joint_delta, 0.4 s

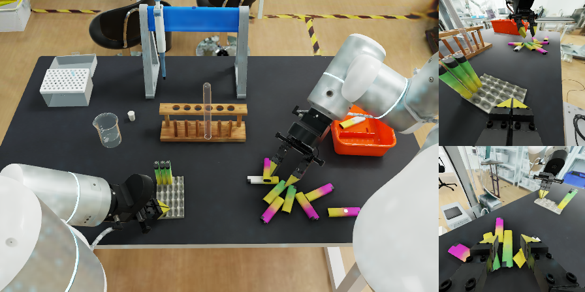R joints -119 42 -44 97 -5 29 -64, 617 -148 55, -55 52 -65, 67 74 2, 41. L joints 80 76 68 117 61 96 -11, 550 138 20, 31 -64 -71, -90 -43 -1, 0. Camera 66 24 859, 63 -2 -78, -2 -100 1

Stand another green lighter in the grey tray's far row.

R491496497499510501513500
